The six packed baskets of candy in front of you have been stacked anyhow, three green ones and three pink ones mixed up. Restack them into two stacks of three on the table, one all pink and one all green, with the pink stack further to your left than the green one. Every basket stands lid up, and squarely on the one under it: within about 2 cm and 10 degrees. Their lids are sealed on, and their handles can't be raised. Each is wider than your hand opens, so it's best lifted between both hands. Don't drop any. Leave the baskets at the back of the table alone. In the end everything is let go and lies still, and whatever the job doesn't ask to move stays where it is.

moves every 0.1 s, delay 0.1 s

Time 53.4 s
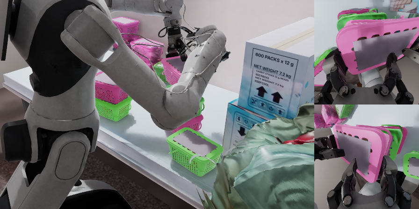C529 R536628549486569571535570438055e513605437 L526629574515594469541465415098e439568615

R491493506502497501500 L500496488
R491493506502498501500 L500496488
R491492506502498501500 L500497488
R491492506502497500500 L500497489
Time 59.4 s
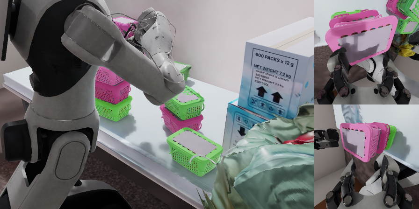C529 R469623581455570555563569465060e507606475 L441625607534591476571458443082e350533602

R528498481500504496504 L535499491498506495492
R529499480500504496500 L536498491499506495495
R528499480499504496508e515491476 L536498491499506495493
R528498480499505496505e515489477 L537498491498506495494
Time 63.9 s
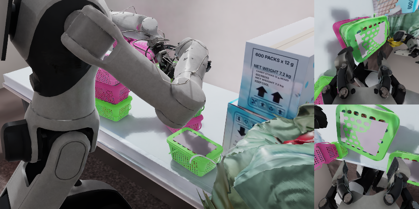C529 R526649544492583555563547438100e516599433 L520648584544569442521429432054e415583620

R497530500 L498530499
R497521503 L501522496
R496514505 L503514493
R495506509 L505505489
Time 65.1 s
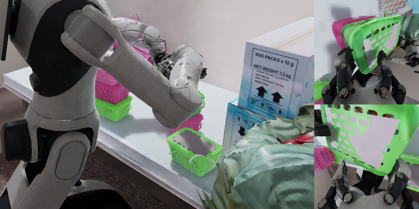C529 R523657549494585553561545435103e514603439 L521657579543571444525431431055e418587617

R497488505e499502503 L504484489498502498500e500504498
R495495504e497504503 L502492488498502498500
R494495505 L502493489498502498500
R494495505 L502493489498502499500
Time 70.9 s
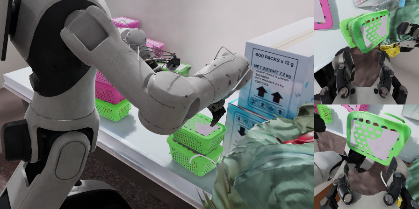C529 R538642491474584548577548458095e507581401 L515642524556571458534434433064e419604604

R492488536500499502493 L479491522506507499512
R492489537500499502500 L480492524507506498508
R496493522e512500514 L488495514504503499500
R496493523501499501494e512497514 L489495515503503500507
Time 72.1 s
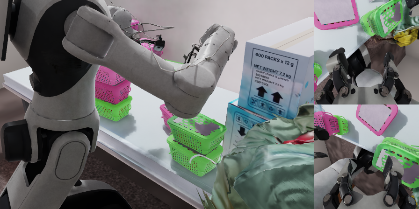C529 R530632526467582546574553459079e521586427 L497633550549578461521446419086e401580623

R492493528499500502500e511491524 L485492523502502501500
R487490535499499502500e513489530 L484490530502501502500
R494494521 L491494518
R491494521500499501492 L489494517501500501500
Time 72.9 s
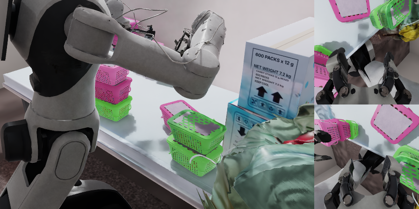C529 R520626546461581544571557458071e527582445 L484628567544582462522450416086e384565625

R483493522499499501500 L477492518499500503500
R476491528 L474491525501498503500
R486495517 L484495515
R484495515500500501493e502491514 L483495513500499502500
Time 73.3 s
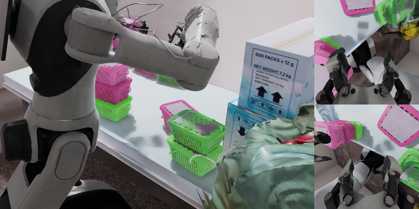C529 R514623554460581543571557458071e528580452 L476625574541583462524450417086e375556623

R478493519499500502493e502490518 L474493514499499503500
R473492523499498502500 L469493520500498503500
R484495515 L481496512
R483496514 L481497511500498503500
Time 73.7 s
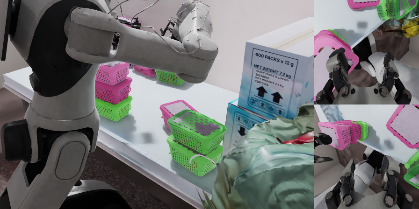C529 R505620561457580541569559458065e528578459 L466622580539584462527450417086e365547619

R477494518499501501500 L473494512499498504500
R470491521499499502500e497493524 L468493518500498504500
R482495513e499491515 L480496511
R484496513 L480496511500498502500
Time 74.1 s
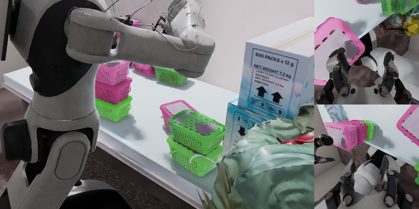C529 R496618568455580541568560457065e527577466 L456619585536586463531451418086e358538612

R478494518499500501500 L473494513499498503500
R469491522499498502500 L468493518499497504500e485472475
R482495514 L481496512499498503500e493481485
R482495514500500501494 L480497513500498503494
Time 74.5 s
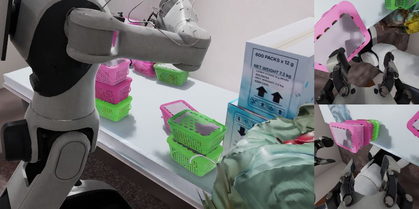C529 R487615574454580539567560457064e525575474 L446617590533586462534451420086e352530604

R478494518499501502494 L474494515500498503494
R470491522 L468493520500497504500
R482495514 L481495512
R482496514500499501500 L480497512500498502500
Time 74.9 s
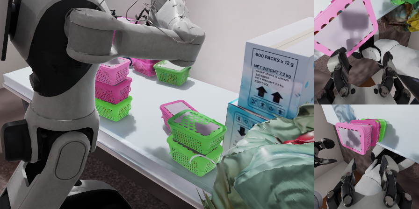C529 R478613581452579538566561456059e522575482 L436614595530587462538452421081e349524597

R477496519499500502500e489493522 L473497514
R469495522499499502500e485492527 L467496519500498503500
R483498513 L480498513
R484506512499500501500 L483506511501499502500
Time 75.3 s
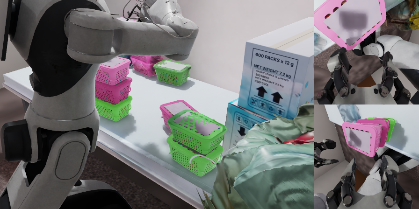C529 R469611587450578537565562456059e517573490 L426613600528588462540453421081e347521590

R483512514 L479512511
R479514513 L478512512500500502500
R485511511499499501500 L482510509
R492507507 L489506505
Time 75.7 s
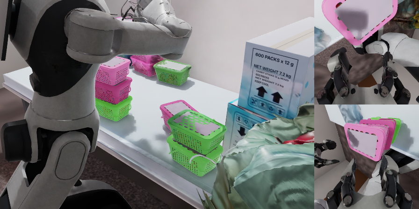C529 R463615592449578536564562455059e513575495 L419616604526589462540455420081e346520589

R497509503 L495508503
R499511501 L499511502
R499512501 L499512500
R499509501 L499510500
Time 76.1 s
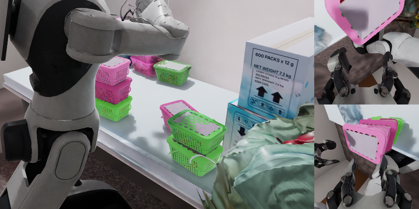C529 R461618593448578535564562455059e511576496 L417620605526589463540455421081e346520590

R499508501e502497499 L499508501
R499507501e502496499 L499507501
R502507500 L499506501
R502506500 L499506501
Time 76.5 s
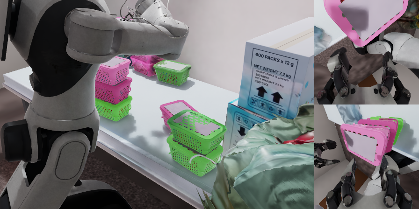C529 R461621593448578535564562455059e511576496 L417623605526589462540455421081e347521591

R500506501 L499507501
R500505501 L499505501
R500503501 L499502501
hold
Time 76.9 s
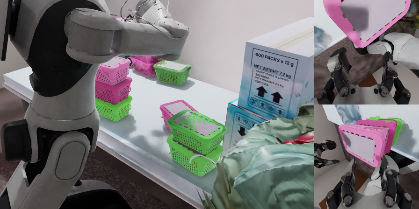C529 R461623593448578535564562455059e511577496 L417624605526589462540455421081e347522593

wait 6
R499511499500501500500 L498512500
R498523497500502500500 L497525501499502500500
R497529496 L498529498
R498529498 L500528498
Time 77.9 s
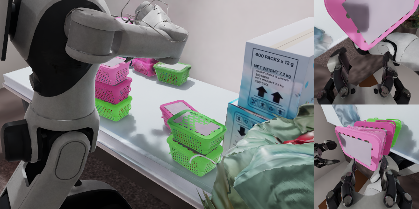C529 R460629593449578536564562455059e511580496 L416631606525589462539455420081e348524596

R496521502 L503520496
R493513504 L506513494
R490505506 L509505493
R489502507 L511501491
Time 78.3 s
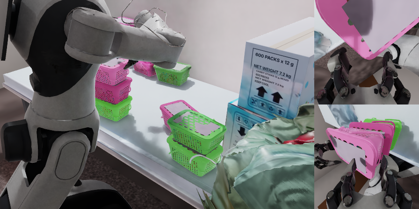C529 R458636594449578536563562454059e508583496 L418638604525589462540454420081e350527601

R488499508 L512498490
R488499508 L513497490
R493492506 L510491493
R492484503 L510483492
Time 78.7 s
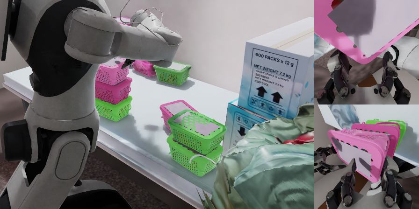C529 R456636597450579536564562453059e506583499 L420638602524590462541456421081e351528601

R492474502 L509475493
R491467501 L508470494
R491476501502498502500 L508480495
R491487501502498502500 L508491494500502497500
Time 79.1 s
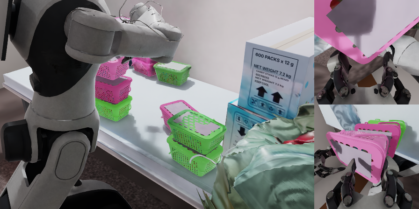C529 R456629598451579536564561452060e506580500 L421630602523590463542456421082e349526598

R491493500 L507496492
R491493500 L507496493
R491493500 L507497493
R491493500 L507497493
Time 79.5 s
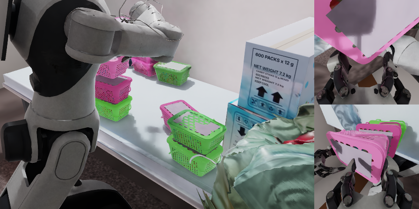C529 R456629598451579536564561453061e507579499 L421630602523590463542456420082e349526598

R491494500 L507496493
R491494500 L507496493
R503494494501501502500 L519497490498503498500
R514495488501503502500 L531498486498505498500
R522496485501504502500 L539499483499508497500
R523496484501504502500 L540499482499508497500
R524496483501504502500 L540498481498508497500
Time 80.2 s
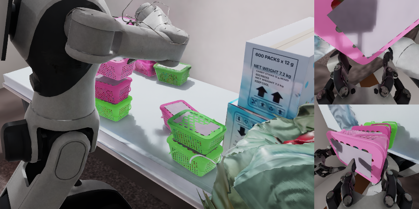C529 R465629593454579539561561449061e512581493 L430631600521590462538457418082e352531604

R513495490501502502500 L528497485498506497500
R513495490502503502500 L529497486498506497500
R517495487502503502500 L535498485499507498500
R524496484501504502500 L541498483499508497500
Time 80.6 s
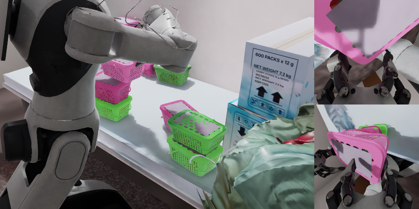C529 R475630587456579542557561445061e517582485 L441631596518590460533456416083e358539612

R514494490501502502500 L530497486498506497500
R514494489502503502500 L530497485498506497500
R518495486502503501500e511495479 L536497484499507498500
R524496484501504501500e511494477 L542497482498508497500
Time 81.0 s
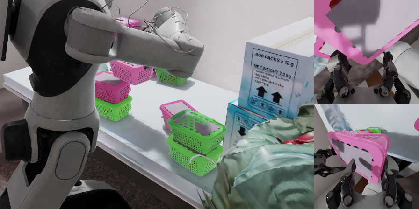C529 R486631582459579545553561441061e521583477 L452633593515590459527456414083e367549620

R515495491 L531496486498506497500
R514495491502502502500 L530496486498506497500
R519494488502504502500 L535496484499507498500
R524495485502505501495 L541497482498508498500
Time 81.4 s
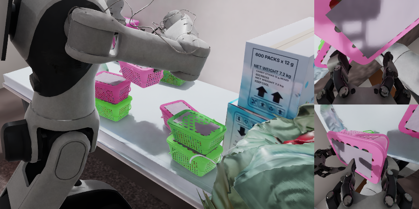C529 R497632576462579548549561437061e525582469 L464633589512590458520456412083e379559624

R514494492502502501505 L530496485498506497500
R514495492502502501500 L529496485498505497500
R519494490502503501500 L534497483499507498500
R524495487502504502500 L539497481498508498500
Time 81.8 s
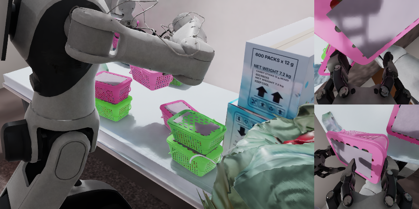C529 R507633570466580550545560434060e526582461 L476634586510590457514456411083e392567626

R514494492503502502500 L528496484498506498500
R514495493503502501500e503494488 L528497484498506498500
R518496490502503501500e503493486 L533499483498507499500e539501497
R524496487502504501500 L539499480498508498500e545499495
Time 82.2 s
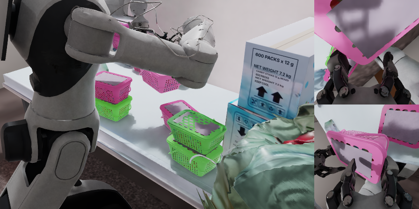C529 R518634565469579553540561431060e528581455 L488635583507590456508456411083e405572626

R515494494502502501500 L528497485499506498500
R513500495502502501500 L526502485499505498500
R516506493502502501500 L530509484498506499500
R521511489502504501500 L534512480498507499500e540500487
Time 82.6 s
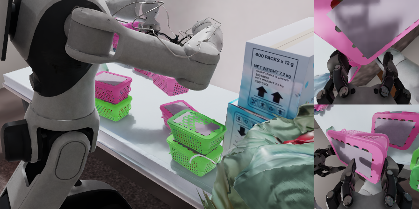C529 R526635560473579554536561429060e528580450 L497637580505590456503456410083e417572624

R512505495502502501500 L523506484498505499500e528493492
R506511499502501501500 L517512487498504498500
R505521500 L517522488498504498500
R506529497502501502500 L517530485498504499500
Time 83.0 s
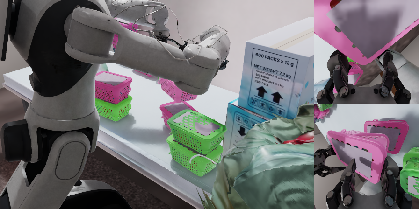C529 R535643555476579556532561428060e527582447 L507644577503590456497456410083e429573620

R501517500 L511518487498503499500
R496517504 L506519490
R495523507 L505526492e509505493
R493524505 L502525490e509505493
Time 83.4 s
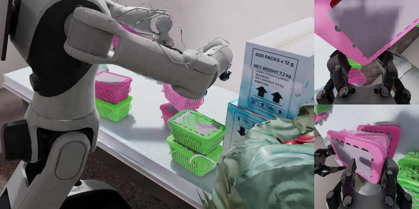C529 R538652554477579557530562427059e526585447 L511653576502590456495456410083e434577616

R493516506 L501517491
R495506505e496510503 L502508494
R496502502e496508500 L501504495
R498500495 L499500501
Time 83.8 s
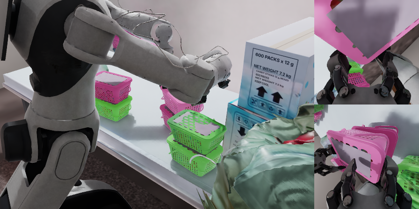C529 R538660554476579557531562428058e524589449 L510663576502589455495455411083e435579614

R501500489 L496499506
R504500485 L494500512
R507500484499500500514 L493500516
R505489490 L495489510
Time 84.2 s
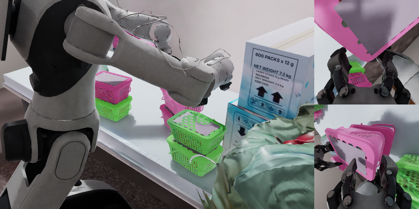C529 R539661549475578557531563429059e524589446 L509663579502589454493454411081e434578615

R502479495500500500495 L498479505
R501469500501500500488 L502468501e497481508
R501465500501500500491 L502464501e497479509
R502476501 L501478502
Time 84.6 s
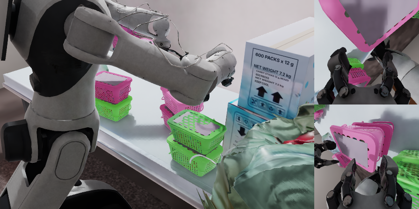C529 R539653547475578557531562428058e525587442 L508654581502588453494454412081e432575618

R502490500 L500492500
hold
hold
hold
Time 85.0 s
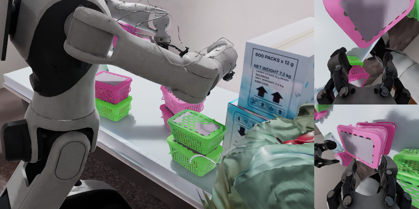C529 R540649548475578558531563429056e526585441 L508651581502589454494454411081e431572619

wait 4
R492493503500499499500 L492493501501498500500
R485486506500497499500 L484486501501496500500
R476487511501495499500 L475487502500493500500
R471493513501495499500 L469492503500491500500
R468496513501494499500 L467497503500491501500
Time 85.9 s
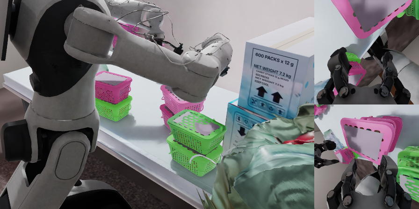C529 R533644550474578557535562430056e526584441 L500646582505589455502455411081e422569623

R468499511501494498500 L466499502500491501500
R467501512501494498500 L465500502500490500500
R465502512501494499500 L463500503500490500500
R465502513501494499500 L463501503500490501500
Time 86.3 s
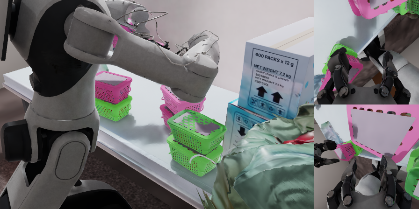C529 R520644555471578556541563434056e526586444 L487646584511589457515455412081e405566627

R465503513501494499500 L464501503500490501500
R465503513501493499500e495512514 L464501503500490500500
R466502514501493498500e495512516 L464502504500489501500
R465501516501493499500 L463502505500489501500
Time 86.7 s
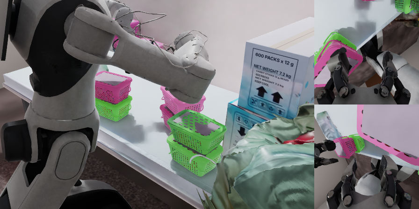C529 R507645559468578554548562438056e524589449 L473646586517590459529456415081e388561627

R465501517501493499500 L464502505500489501500
R467503518501493499500 L466503508500488501500
R467502519502493499500 L468503511500488501500
R469502518501494499500 L470502511500488502500
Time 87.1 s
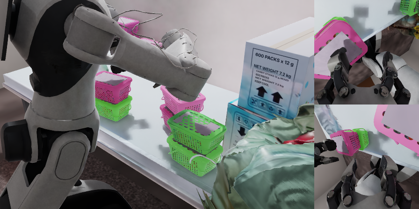C529 R493645566464578552555562445056e523591457 L459647589523590463543456421081e373555623

R469503519501493498500 L472502512500488501500
R470503521502493498500 L472502515500488501500
R473501520502493499500 L474502515500488501500
R474502521501493499500 L475502516500488501500
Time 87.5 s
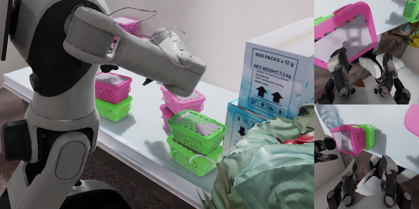C529 R481645574460577549561562451056e520592467 L448647595529590467557457430081e362548617

R473502523501493498500 L474503517500487501500
R475501521502494499500 L476503517500488501500
R477501519502494499500 L477502516500489501500
R480503518501494499500 L480502516500490500500e492484489
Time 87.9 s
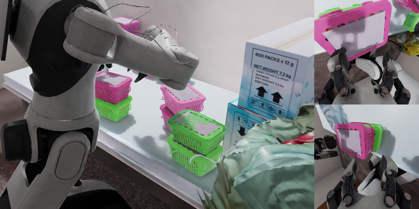C529 R471646582457577547566562459056e517592477 L439648602533590473568457441081e355541611

R481502516501495499500 L482502516500491500500e495486492
R486501513501496499500e488504515 L484502513500493501500
R490501508e491504510 L490501509500495501500
R491501507501498500500 L492502507500496501500
